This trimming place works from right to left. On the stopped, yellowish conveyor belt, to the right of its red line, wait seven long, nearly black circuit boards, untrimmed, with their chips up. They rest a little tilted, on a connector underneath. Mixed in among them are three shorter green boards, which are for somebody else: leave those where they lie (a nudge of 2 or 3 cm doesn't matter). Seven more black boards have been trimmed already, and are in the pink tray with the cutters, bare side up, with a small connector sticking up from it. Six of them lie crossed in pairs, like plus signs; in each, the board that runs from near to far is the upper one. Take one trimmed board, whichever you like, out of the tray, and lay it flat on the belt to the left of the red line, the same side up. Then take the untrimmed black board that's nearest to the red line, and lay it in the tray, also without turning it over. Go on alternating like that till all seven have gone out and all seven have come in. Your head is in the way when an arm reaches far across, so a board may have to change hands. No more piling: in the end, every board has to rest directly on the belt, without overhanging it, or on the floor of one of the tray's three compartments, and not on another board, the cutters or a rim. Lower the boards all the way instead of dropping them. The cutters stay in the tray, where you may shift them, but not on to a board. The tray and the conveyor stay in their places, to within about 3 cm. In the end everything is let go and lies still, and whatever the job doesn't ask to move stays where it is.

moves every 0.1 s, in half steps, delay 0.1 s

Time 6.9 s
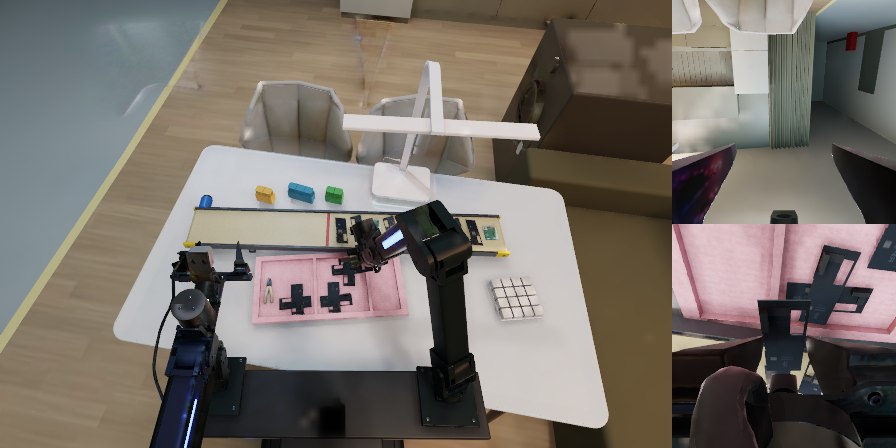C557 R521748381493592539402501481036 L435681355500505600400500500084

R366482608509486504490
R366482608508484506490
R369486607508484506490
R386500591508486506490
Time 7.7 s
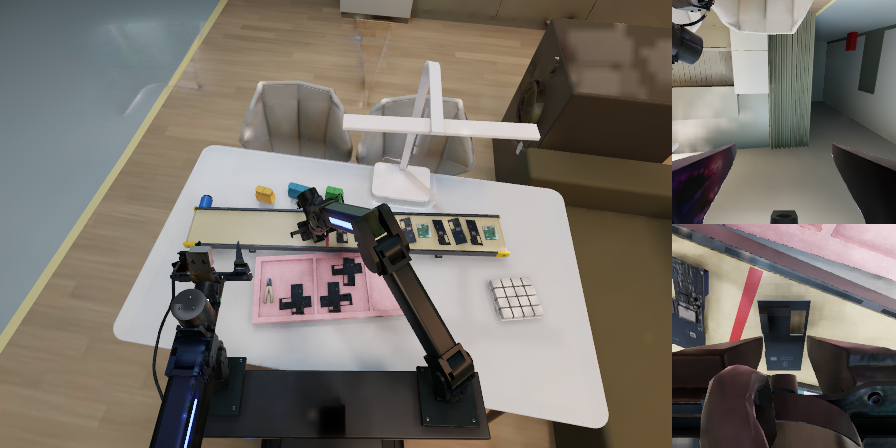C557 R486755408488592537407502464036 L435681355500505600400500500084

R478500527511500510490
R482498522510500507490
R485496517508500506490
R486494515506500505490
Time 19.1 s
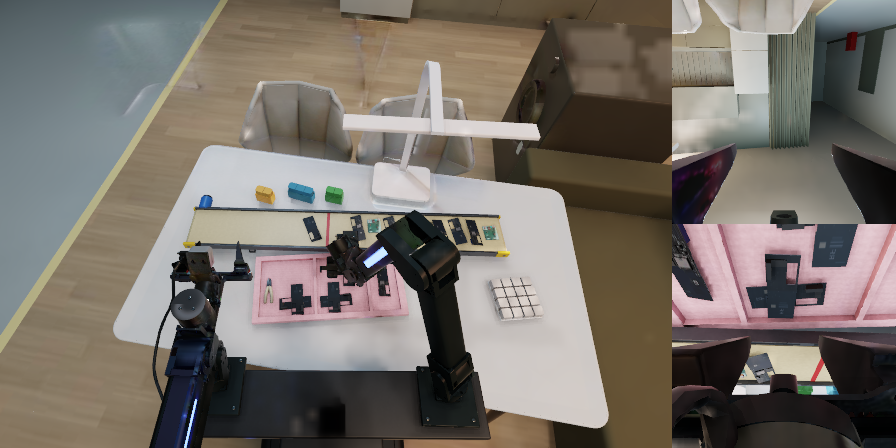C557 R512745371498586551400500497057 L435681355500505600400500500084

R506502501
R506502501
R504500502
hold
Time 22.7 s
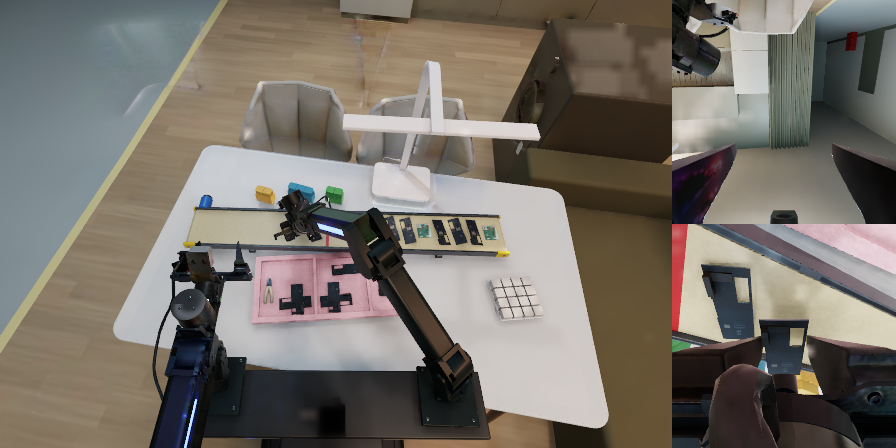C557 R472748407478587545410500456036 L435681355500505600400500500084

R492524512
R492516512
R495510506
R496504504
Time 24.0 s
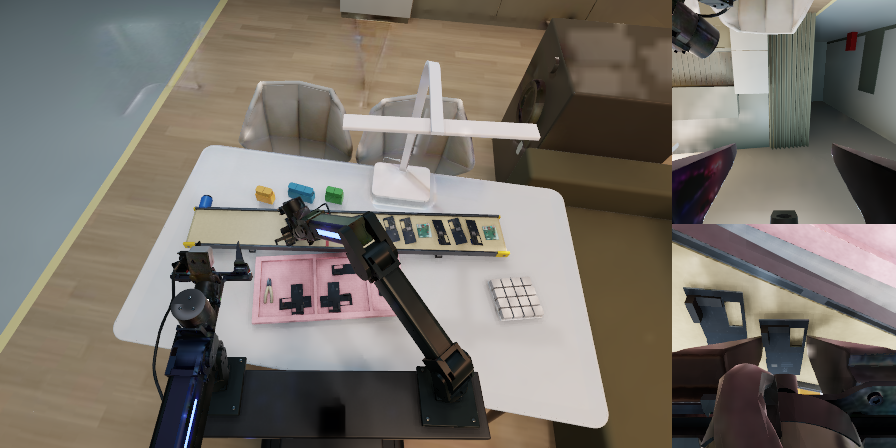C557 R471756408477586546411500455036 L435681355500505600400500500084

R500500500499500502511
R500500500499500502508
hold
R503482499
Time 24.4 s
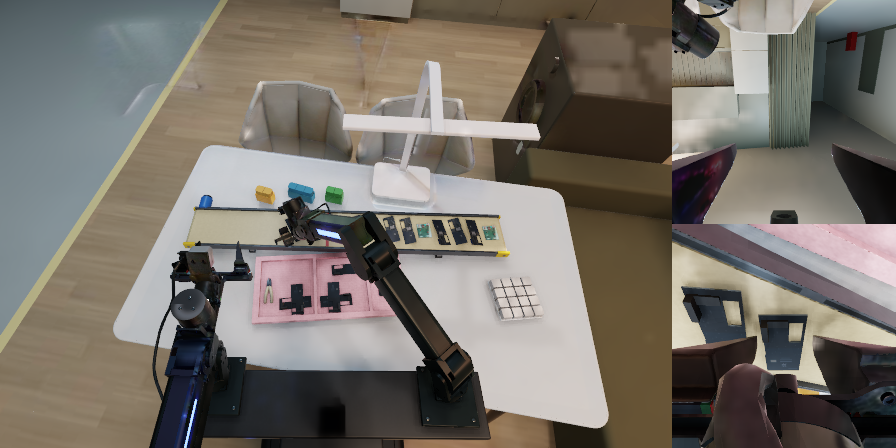C557 R471756408476586546411500454046 L435681355500505600400500500084

R503462499
R538442501496506498500
R572432504496512498500
R611446506493520496500
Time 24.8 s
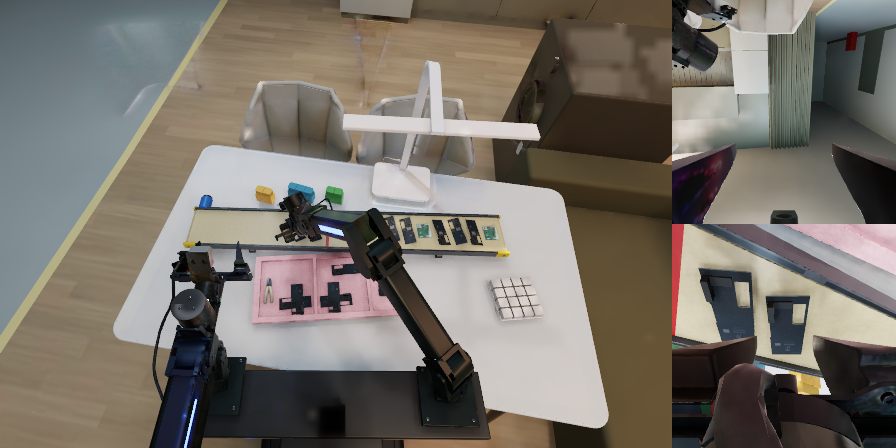C557 R474749408477586546410500456046 L435681355500505600400500500084

R632462510493524496500
R640474507492526498500
R636476505492526498500
R625472509494524499500
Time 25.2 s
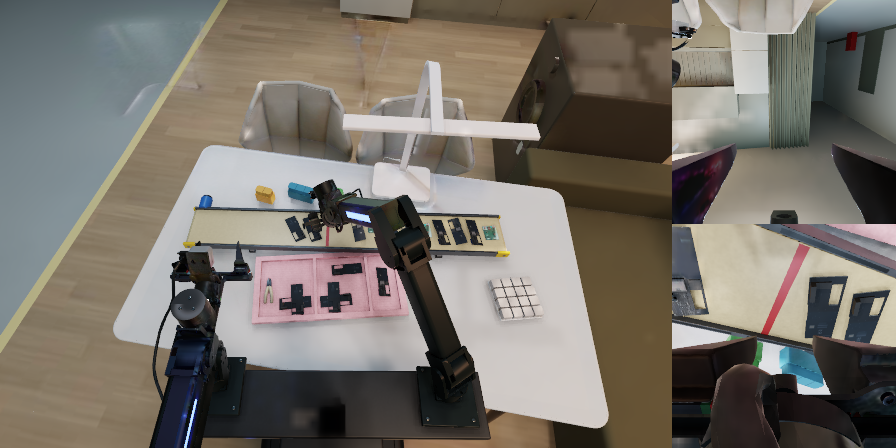C557 R498741410486588545405500470046 L435681355500505600400500500084

R617474507494522499500
R589482500494516499500
R564488496494512499500
R528494494496504500500
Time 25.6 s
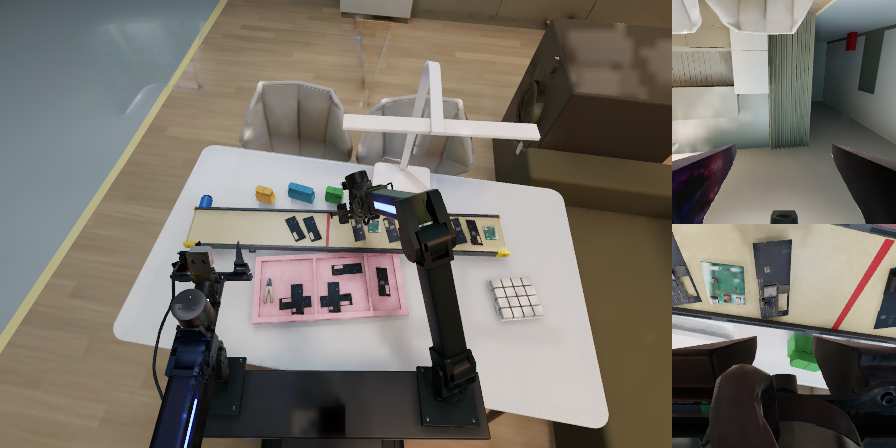C557 R519737412493589544401500483046 L435681355500505600400500500084

R509498491
R500500491
R499498493
R500498496
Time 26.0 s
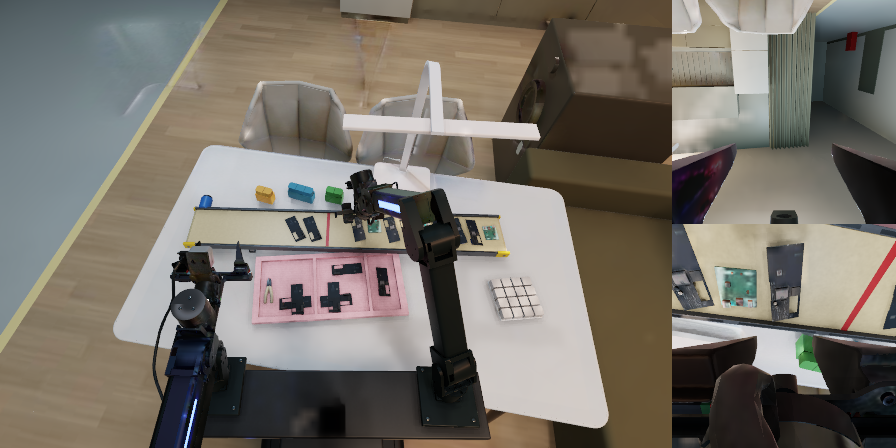C557 R521737412493590543401500484046 L435681355500505600400500500084

R498498495
R500498496
R500500496
hold
hold
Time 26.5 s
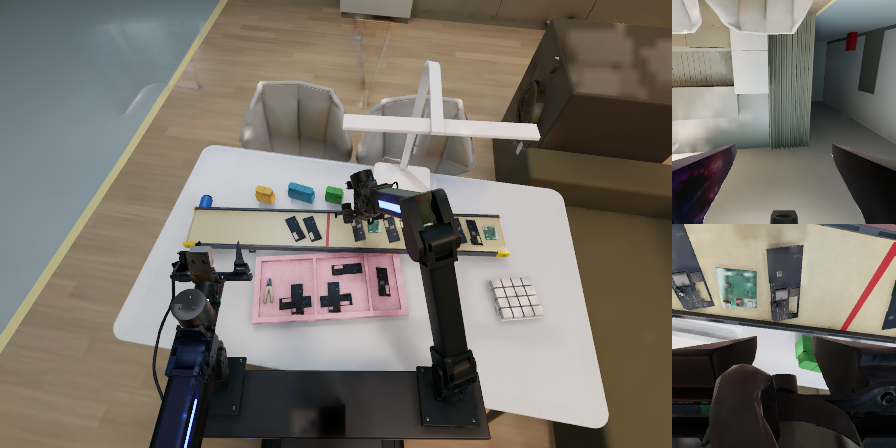C557 R521737411493590543401500484046 L435681355500505600400500500084

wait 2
R500520500
R500542500
R499576502
R499596502
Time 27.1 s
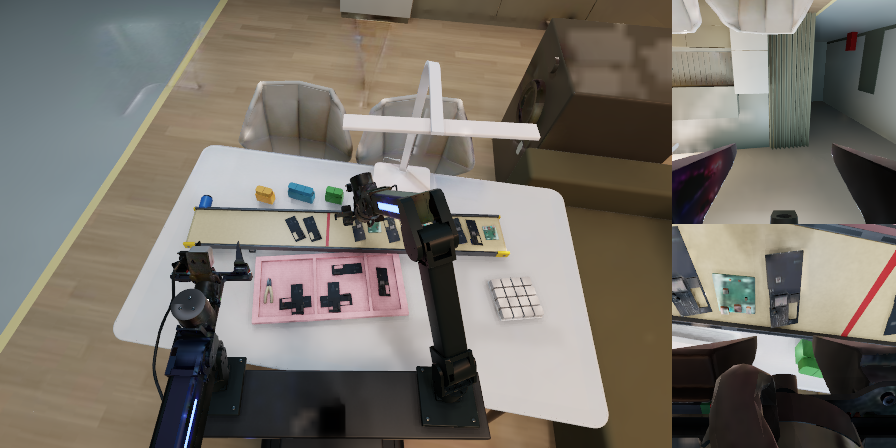C557 R521741411493590543401500484046 L435681355500505600400500500084

R499582502
R500558504
R500534509
R501524507
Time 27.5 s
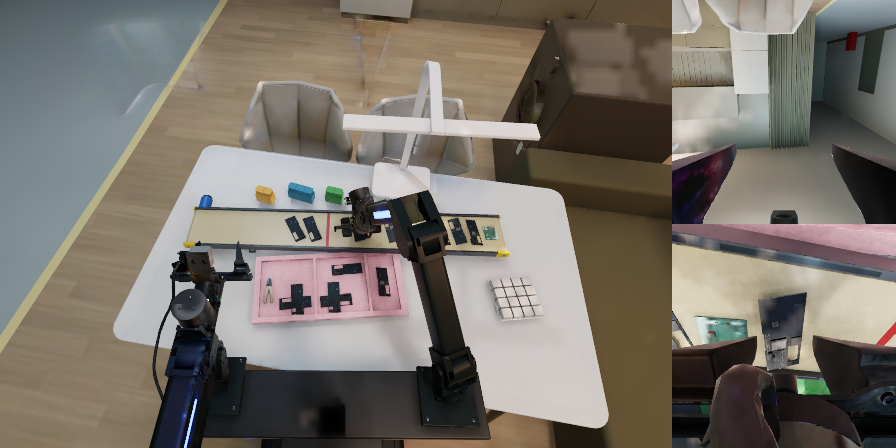C557 R521755410493591542401500484046 L435681355500505600400500500084

R501512507
R503508508
R504508506502502501475
R503506504500502500475
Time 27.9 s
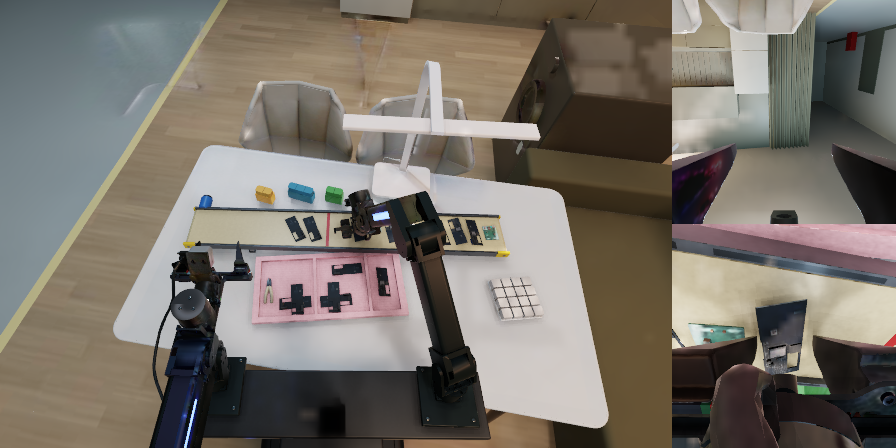C557 R520757411493590543401499484041 L435681355500505600400500500084

R504508502501502498486
R505508503501500498487
R505484503501500498487
R504462500499502497487
R475440483499478497490
R444426468503454499490
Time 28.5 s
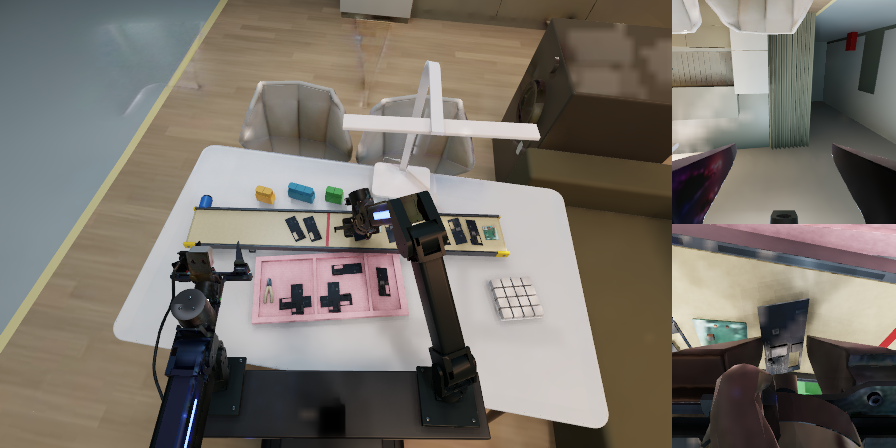C557 R520753410493590542401500483036 L435681355500505600400500500084

R410456447502428501490
R396490435500416500490
R393512431498410499490
R393514433500410500490
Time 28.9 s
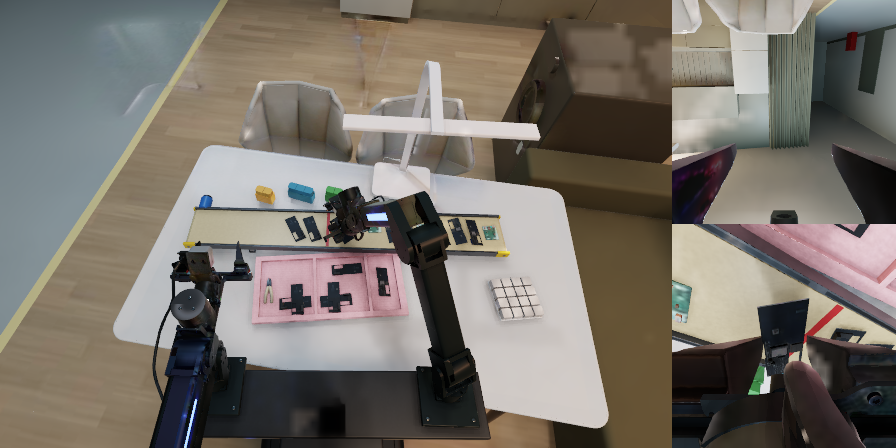C557 R505747402476590536417501444036 L435681355500505600400500500084

R393516431500410500490
R392512435502410501490
R392516435502408501490
R393524431501408503490
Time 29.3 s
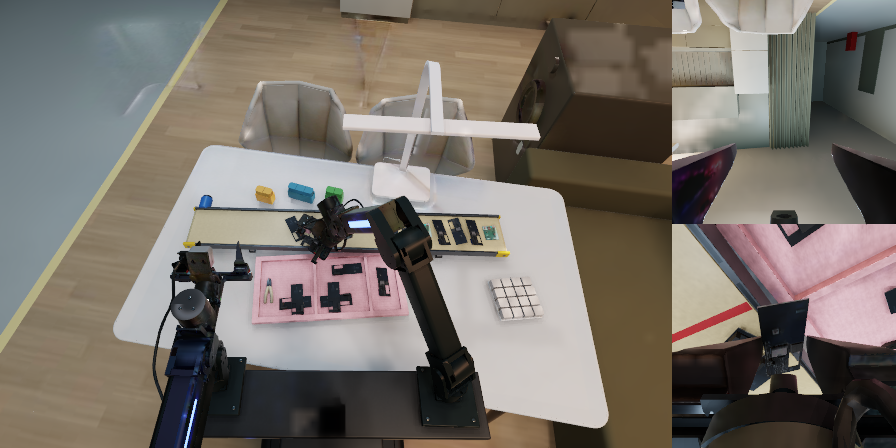C557 R486751390462591518459501409036 L435681355500505600400500500084

R416546440499424502490
R435560452499440502490
R467556472499468502490
R486542488498486504490
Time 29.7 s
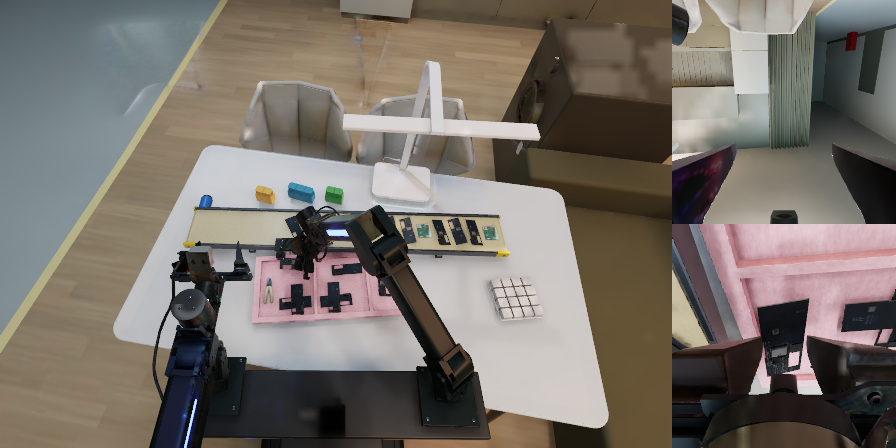C557 R472759382458591502499501400036 L435681355500505600400500500084

R490522502500496504490
R491514504
R492502503
R493498501
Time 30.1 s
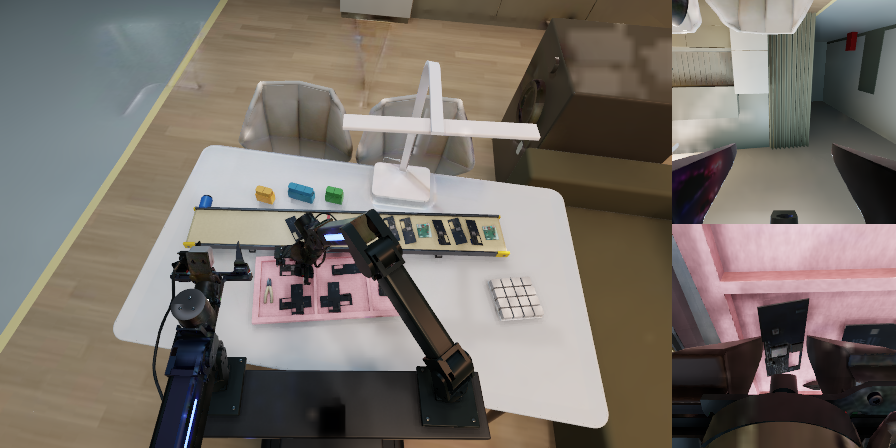C557 R471766380458591499504501400036 L435681355500505600400500500084

R495498502
R496498500
R496498500
hold
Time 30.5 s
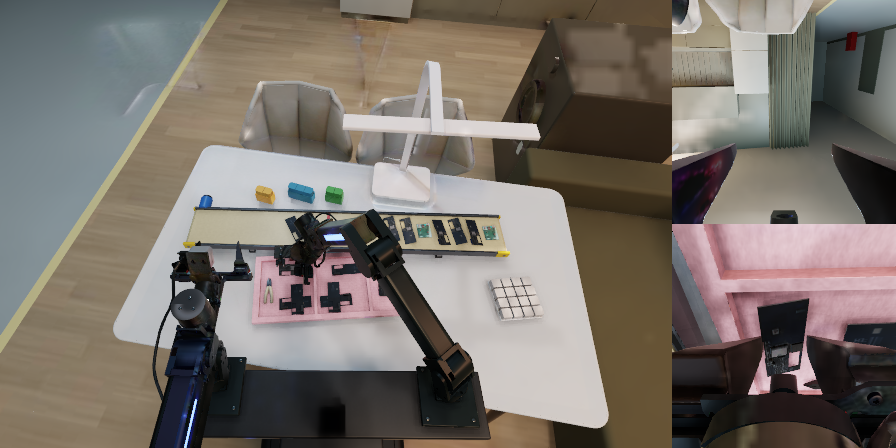C557 R470766380458591499504501400036 L435681355500505600400500500084

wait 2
R498498499499498502514 L507496504494504504468
R498498499499498502512 L515494505487508509468
R498498499499500502508 L534486517476518517480
R500498500 L547484526468526524500
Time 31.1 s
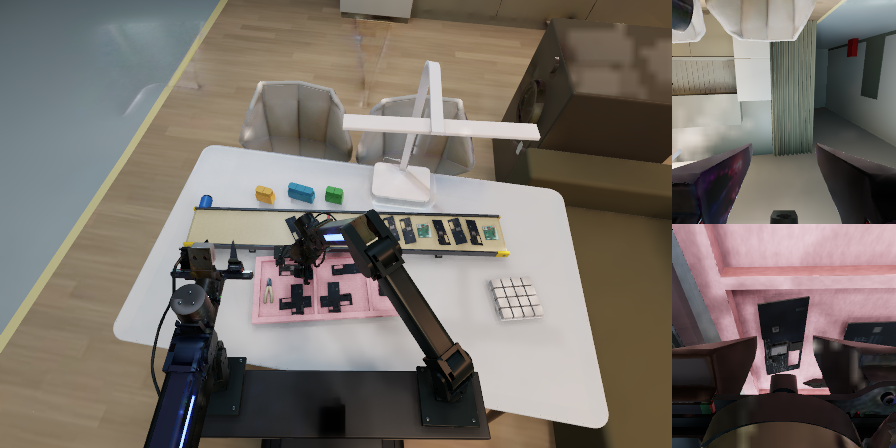C557 R470766380457590498505501400046 L436680356502512599400497503054

R502478501 L562488542463532531500
R502460501 L568496552459536533500
R539442506498516499500 L577512561459540533500
R578438510496532496500 L582522565461542534500
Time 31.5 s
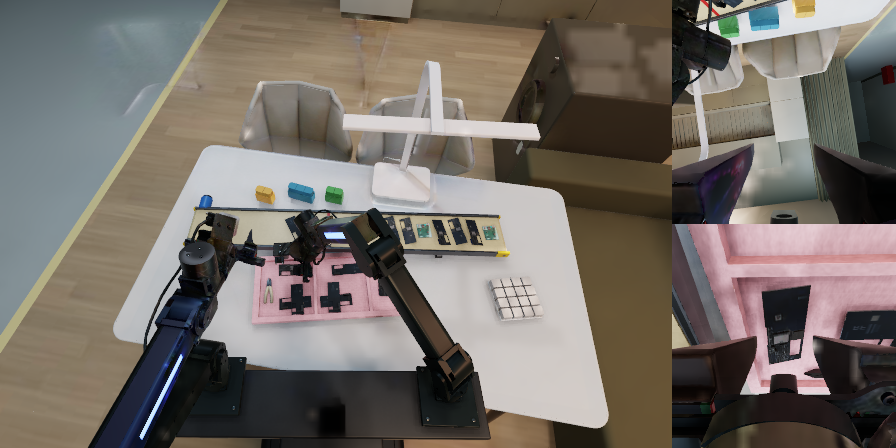C557 R470762381457590499504501400046 L448678364517538591405483525052

R616454518494552495500 L590542567463544533500
R635470529496562494500 L593552569463546533500
R642482528496566494500 L599570562465546530500
R640482527496566494500 L599582556466546528500
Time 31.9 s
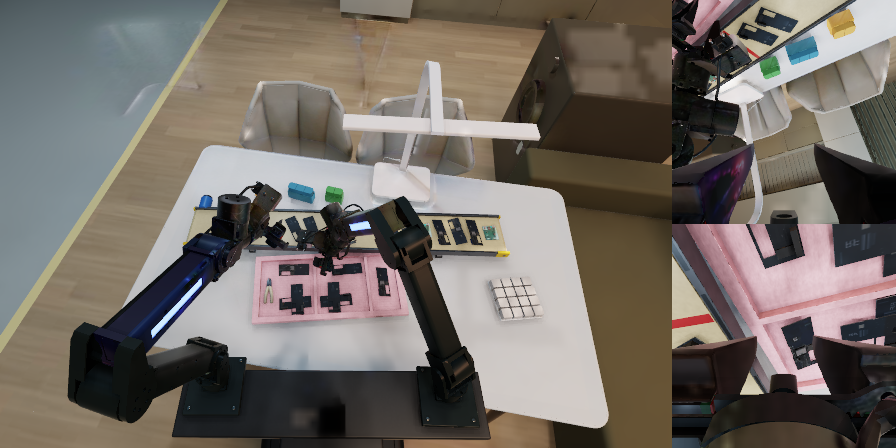C557 R492753383460591508474497404046 L464686378529564571420475555052

R640480529496566494500 L597598544467544526500
R640480527496564494500 L592604535471544523500
R642480524495564493500 L588612521471542522500
R643480522495566493500 L585618513472540520500
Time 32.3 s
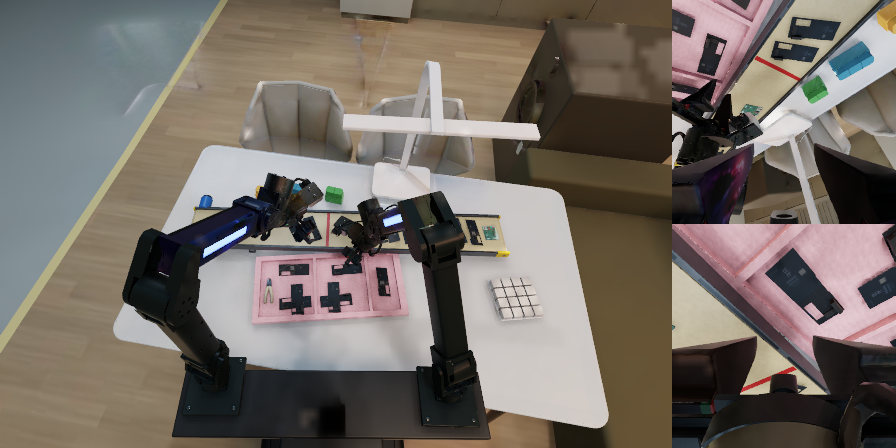C557 R518750388469593520438496422046 L482704387533581548442477578052

R643480522495566493500 L580624502473540518500
R645482518495566493500 L573628492473538518500
R646482517493564492500 L566630479474538516500
R645482514493564492500 L563632471475536514500
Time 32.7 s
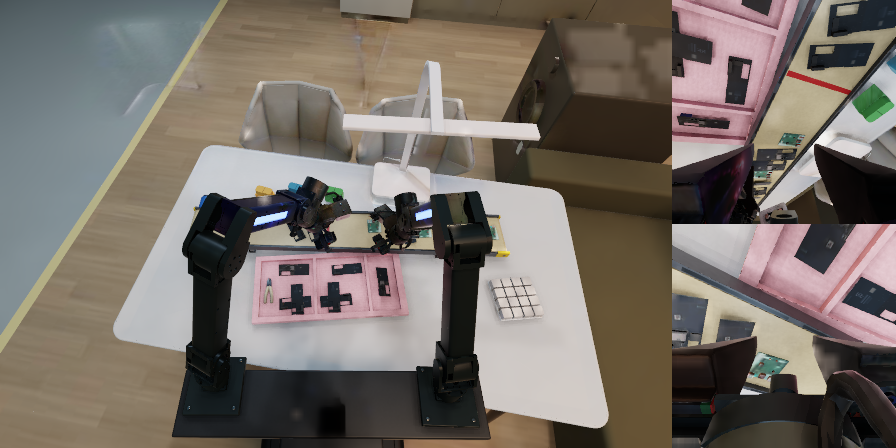C557 R545746392482595527412496453046 L496727389531591527465485592052

R636482514493562492500 L552628463476534513500
R629478519497558492500 L545624460476530513500
R598482515496544494500 L529594463479524510500
R572486509496534494500 L519570467484518505500
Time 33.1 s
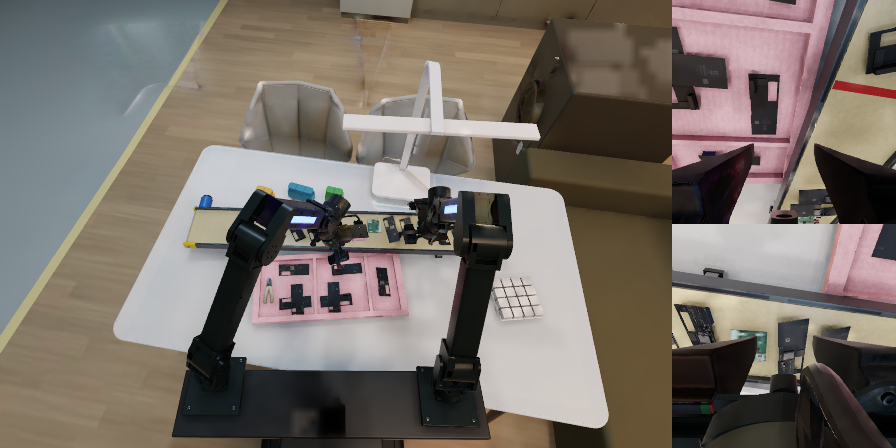C557 R569743395495596528401498488046 L506749385526596509484495599052

R532494503497518496500 L508536479490510502500
R514498498499508497500 L503520486493504501500
R505500498 L502510487
R504498500 L502510487494502499500
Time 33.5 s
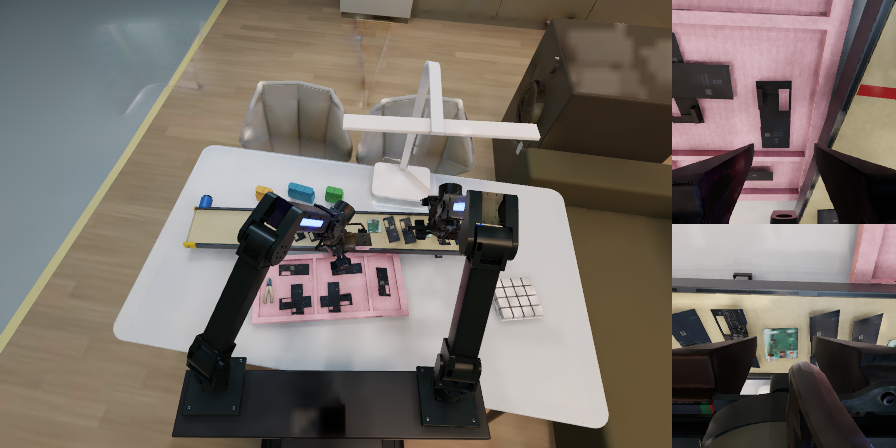C557 R575742396498596527400499498046 L507755383525597505489498599052

R506498501 L500510487494502499500
R506498501 L500510487494502499500
R504498500 L498510490
R504500500 L499506493
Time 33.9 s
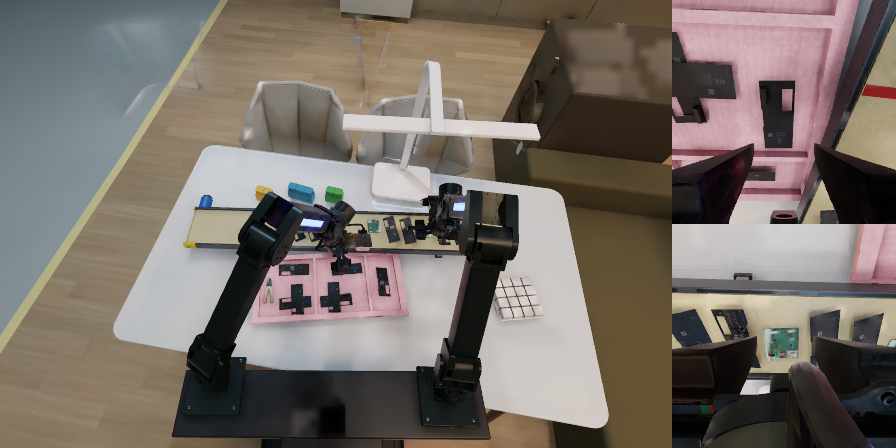C557 R575742396499596527400499499046 L507755382525597503490499599052

L500502496
hold
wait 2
L501522498
L504544497501502503500
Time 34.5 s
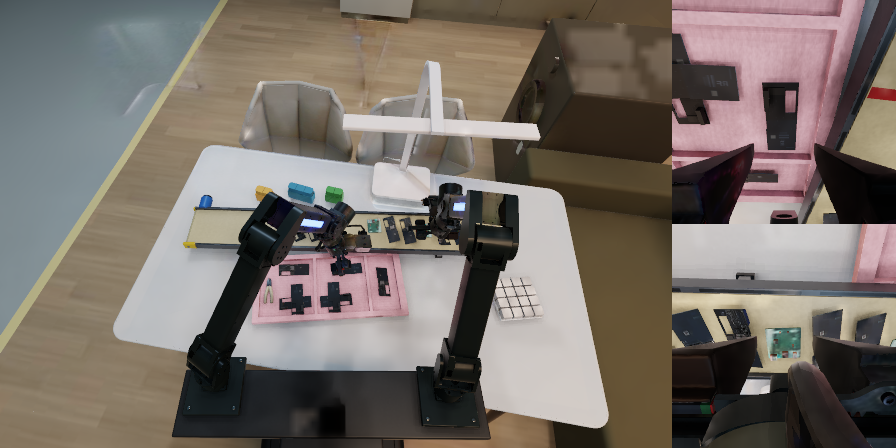C557 R575742396499596527400500499046 L507756381525597502490500600052

L503556499
L504552504
L502536510
L502524510
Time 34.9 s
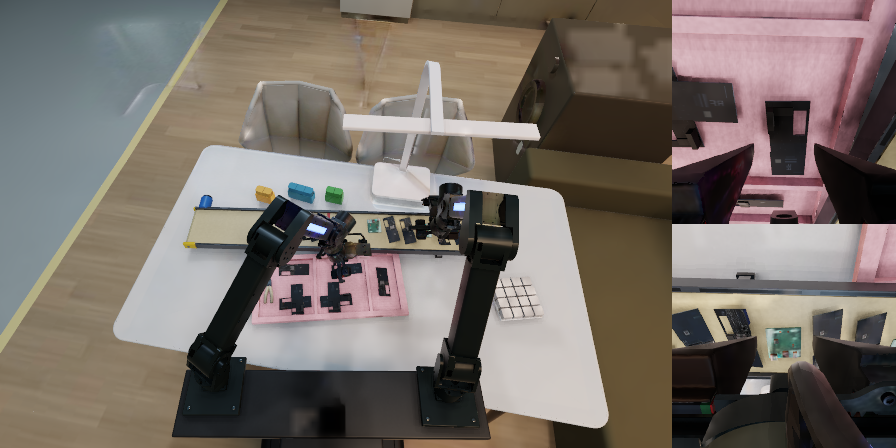C557 R576742396499596527400500499046 L508766380524597500491502600052

L502512510
L500506509
L498508508
L498508508
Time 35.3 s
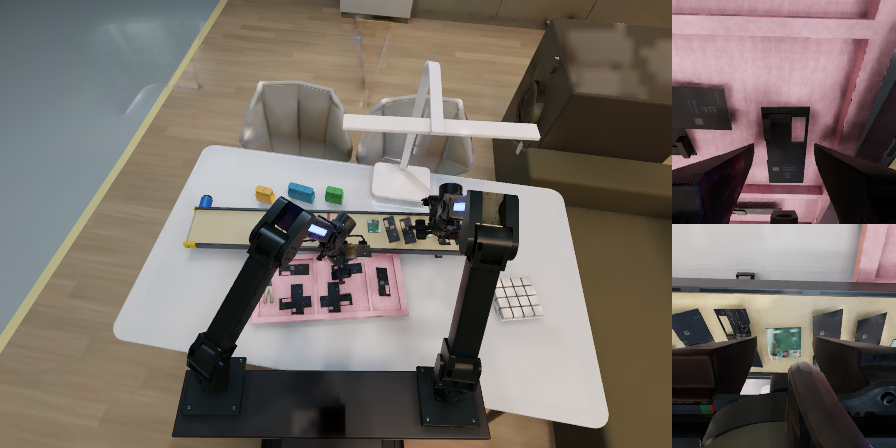C557 R576742396499596527400500499046 L508768380525597501491501600052

L497508505
L496508504
L497508505502498501470
L496508504502498501470
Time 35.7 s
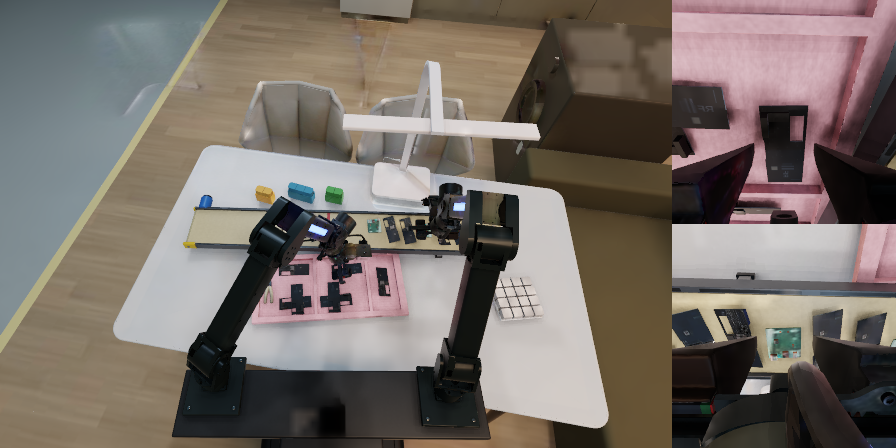C557 R576742396499596527400500499046 L508768381525597502491501600046

L496508500500500500482
L496508500501500503486
L496508500501500503486
L496508500501500503486
L496508500
L496508500
L496508500
L496508500
L496508500
L496506500
L494508499
L496508500
R483498507496498500506 L496488500
R468498515490494497506 L494468499
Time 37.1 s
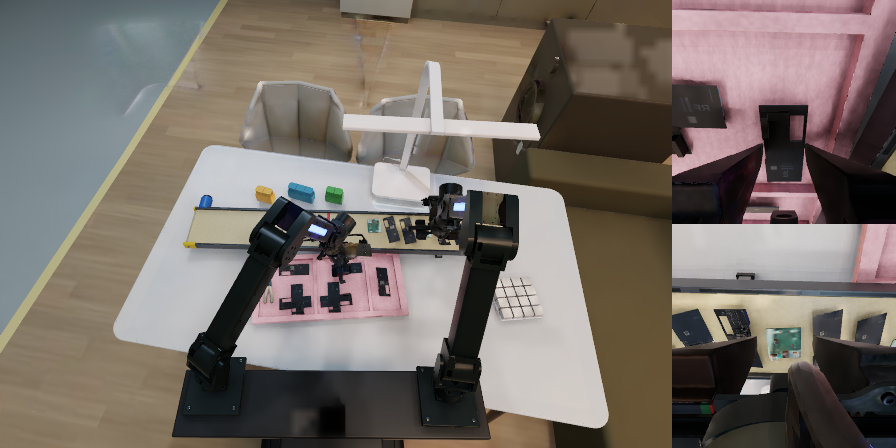C557 R575742396500596527400500499047 L508768381526597502491500600036

R433498531481488497500 L487426505501494503490
R409498540474486498500 L486386515503488499490
R396498538470484498500 L452390539504460497490
R399500532467484499500 L412418552500434500490
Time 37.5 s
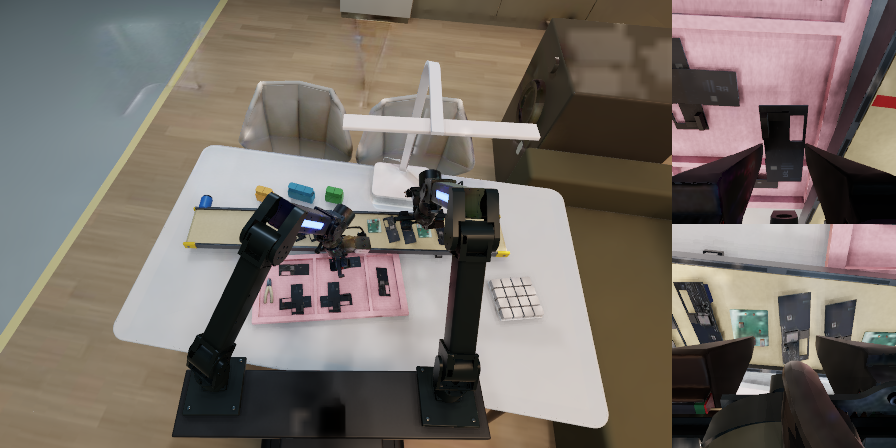C557 R563741404499599517400501491052 L506755382525597504486500599036

R426502519471490499500 L385456561497418501490
R448502505477494497500 L387472565500416500490
R478502496486498497500 L394482566503416499490
R494502495492500498500 L395482568503416499490
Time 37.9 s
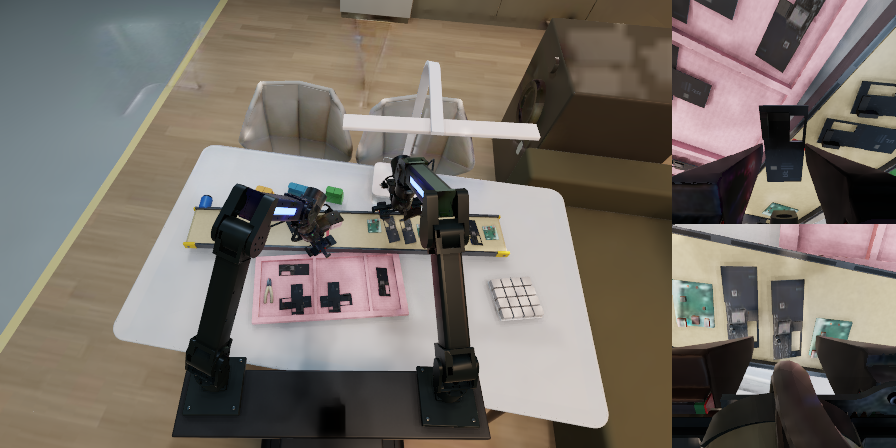C557 R549741410499600503401500483052 L485748392520597513442501581036

R500502496 L393480572503416499490
R501502498 L391478571504414500490
L390490568504414500490
L390504564503416499490
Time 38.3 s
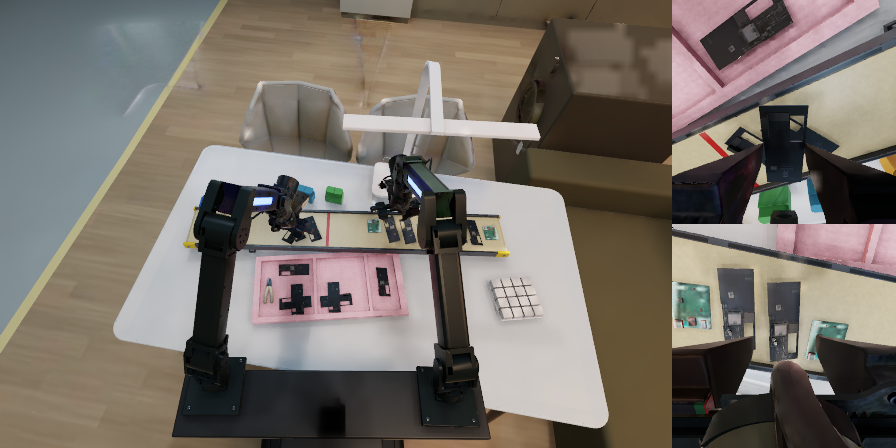C557 R549741409500600502401500483052 L465746403510597522409500541036

L415528549502434501490
L440544535502452501490
L475546519502476501490
L490534515504490500490
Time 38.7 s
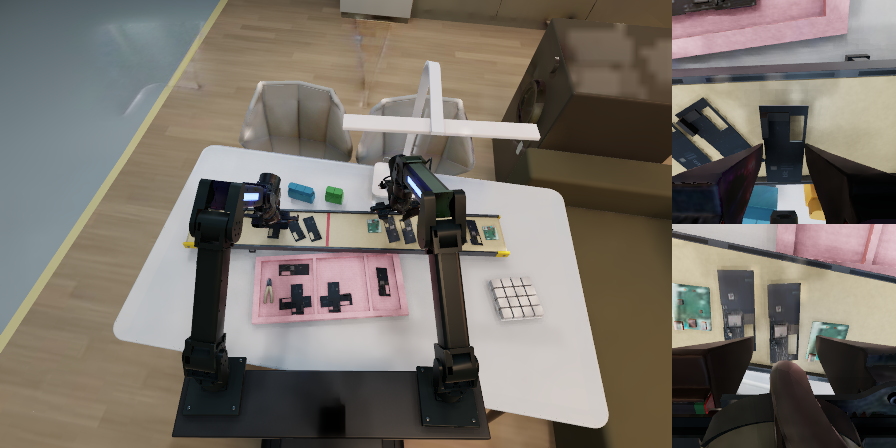C557 R549741409500600501401500483052 L451753410501597523400500506036

L498516517506496501490
L499508515506498501490
L498502513
L498500508
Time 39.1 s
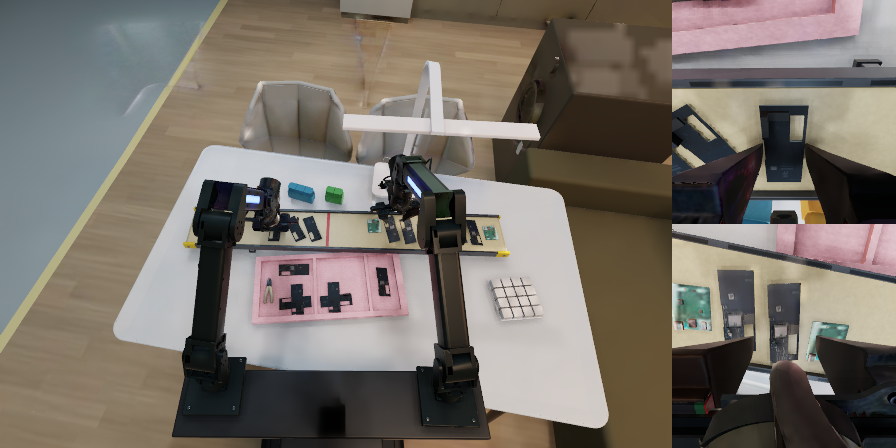C557 R549741409500600501401500483052 L451758411501597524400501503036

L498498504
L498498504
L498498504
L498498504
L498500504
L498500504
hold
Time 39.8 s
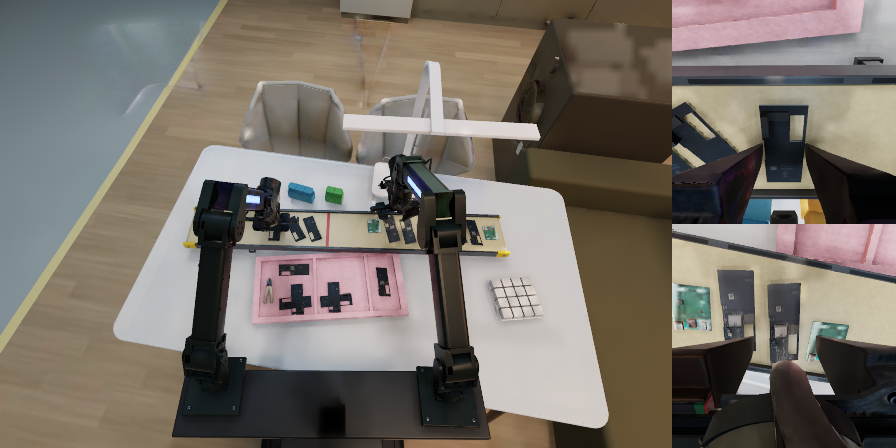C557 R549741409500600501401500483052 L451758411501597525400500503036

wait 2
R500516500 L497498501500500500514
R500534500 L497498501500498500511
R500558500 L500496500500500500508
R501574498 L503496499
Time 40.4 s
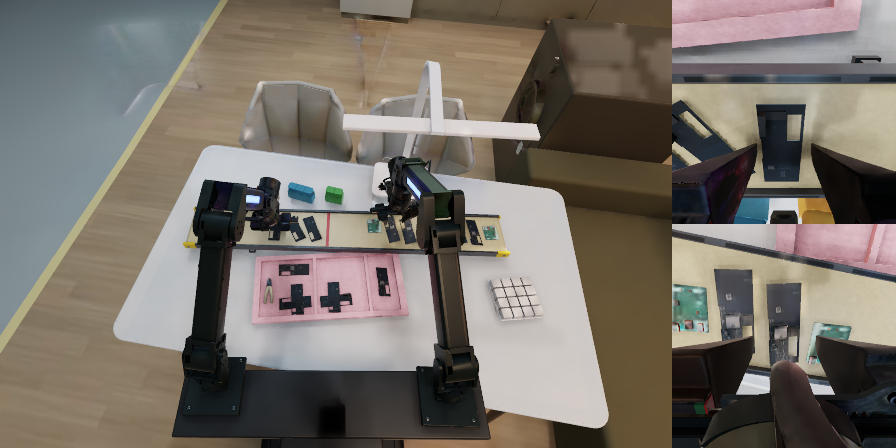C557 R549745409500600501401500484052 L450758412500597525400500502047

R502566496 L503478499
R501550498 L503458499
R502530501 L503438499
R500522500 L502430501
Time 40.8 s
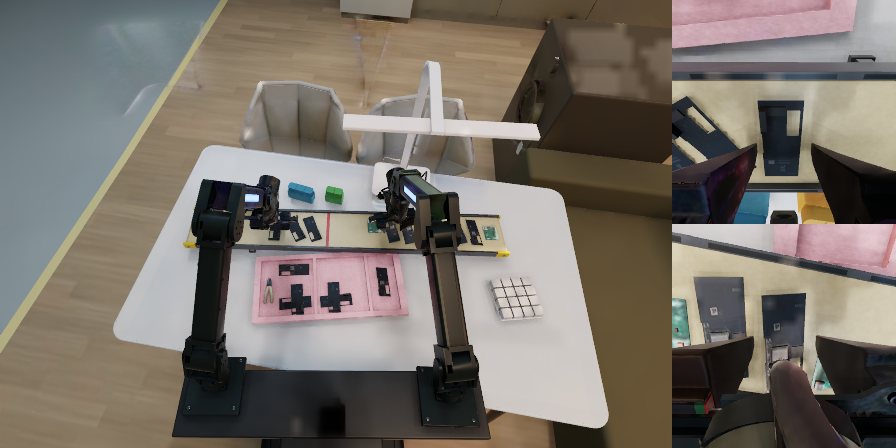C557 R549755409500600501401500484052 L450754412500597525400500502047

R501514498 L503454499
R501510498 L504478497
R500508500500498500470 L502494496
R500508500500498500470 L502494496
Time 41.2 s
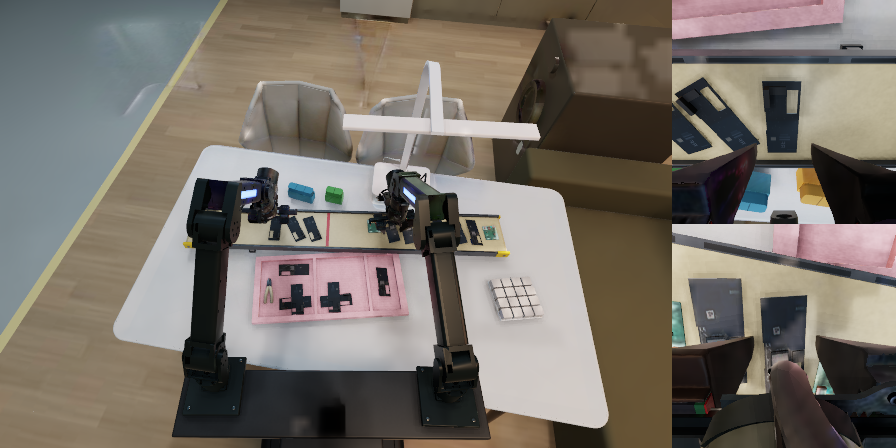C557 R549757409500600501401500484046 L450748412500597525400500502047

R503508499500498500481 L501492498
R504508497501498498487 L501492498
R504484497501498498487 L501494498
R504462497500500500487 L502496501
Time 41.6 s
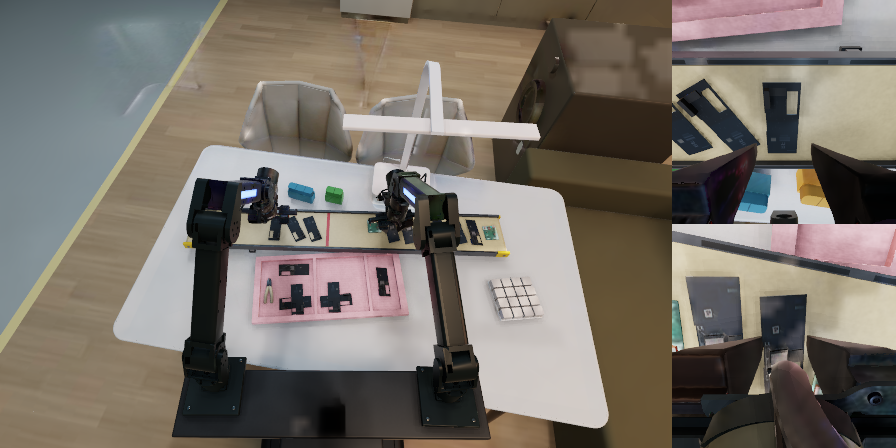C557 R548757409499600501401499483036 L450747412500597525400500502047

R478436480498476499490
R453418465500450500490
R425440449500426500490
R413468441499414502490
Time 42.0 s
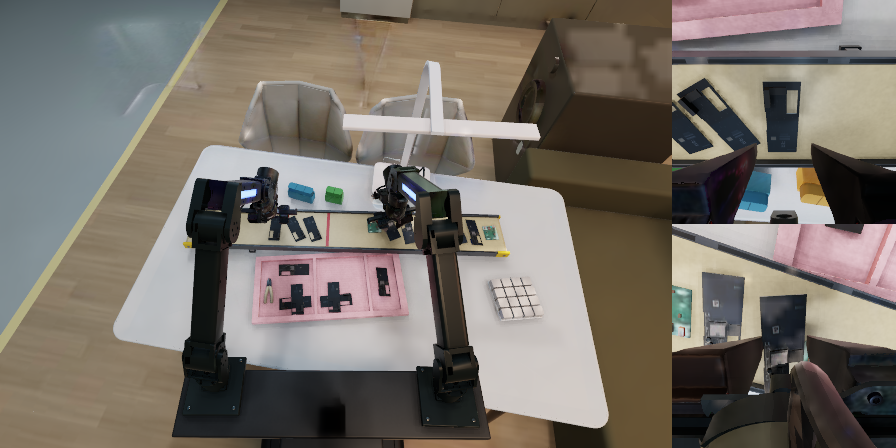C557 R547749407501600501404501472036 L450747412500597525400500503047

R414490439499410502490
R417492443501408503490
R415494447501408503490
R413498446501408503490
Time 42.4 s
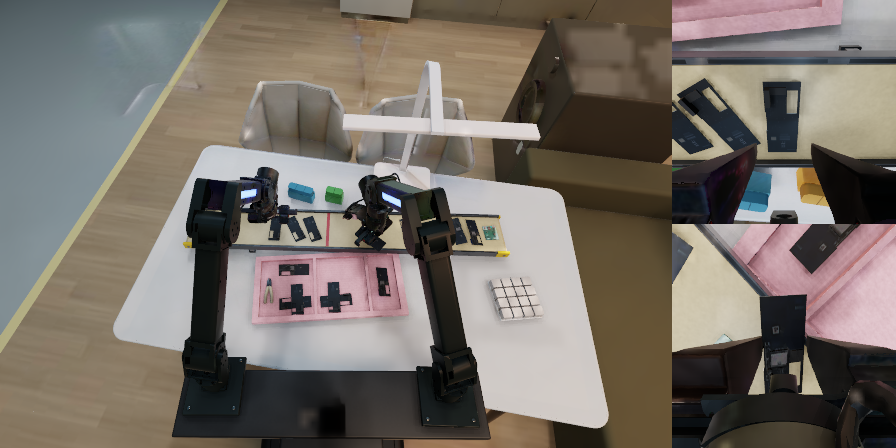C557 R529746394501600500438500421036 L450747412500597525400500503047

R413518441501410503490
R413534441501410503490
R437562460501434503490
R461586476499458502490
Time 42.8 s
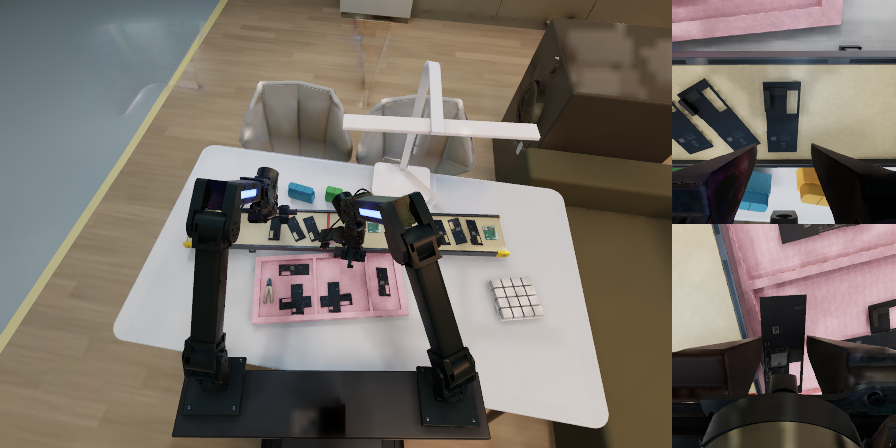C557 R514751384500600501488501401036 L450747412500597525400500503047

R487576489499482502490
R496550496499494502490
R493524501
R493516501
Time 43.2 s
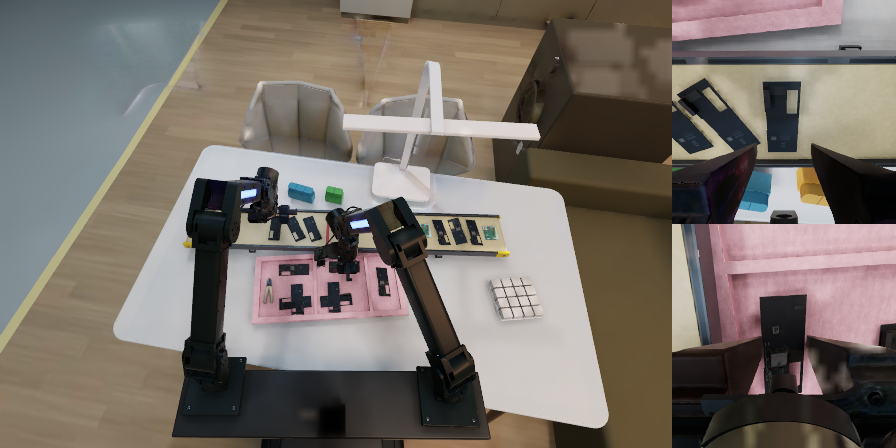C557 R511765382501600500501500400036 L450747412500597525400500503047

R492504503
R492498503
R493498501
R493496501
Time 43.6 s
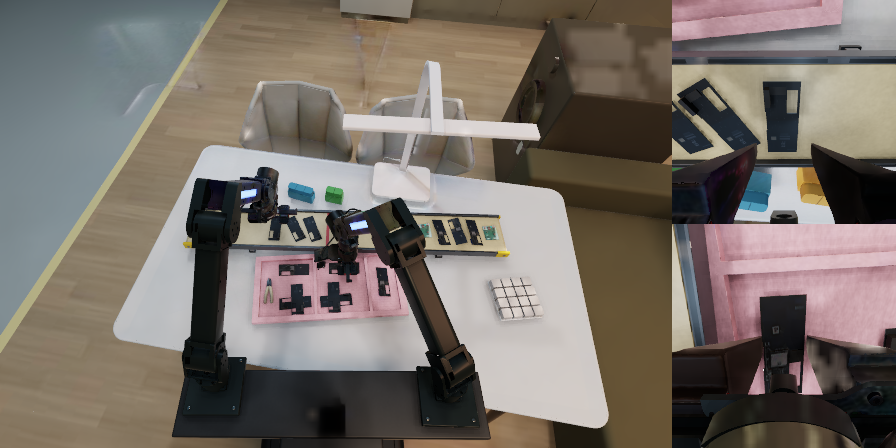C557 R511767382501600500502500400036 L450747412500597525400500503047

R493496501
R493498501
R494498499
R496498500
R496498498
R498498499
R498498499
